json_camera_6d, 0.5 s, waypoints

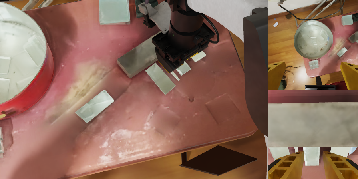R 92 -63 782, 1 41 91, 80 -55 24, 31. L -274 -92 469, -1 -7 100, 100 1 1, 94. Camera 701, 1 -40 -91
{"right": {"position": [0.092, -0.063, 0.782], "rotation": [-0.599, -0.727, 0.334, 0.801, -0.548, 0.242], "gripper": 0.031}, "left": {"position": [-0.274, -0.092, 0.469], "rotation": [0.006, -0.997, -0.073, 1.000, 0.005, 0.006], "gripper": 0.094}}

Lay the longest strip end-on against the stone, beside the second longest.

{"right": {"position": [0.056, -0.086, 0.696], "rotation": [-0.390, -0.862, 0.325, 0.920, -0.355, 0.164], "gripper": 0.030}, "left": {"position": [-0.274, -0.092, 0.469], "rotation": [0.006, -0.997, -0.074, 1.000, 0.005, 0.006], "gripper": 0.094}}
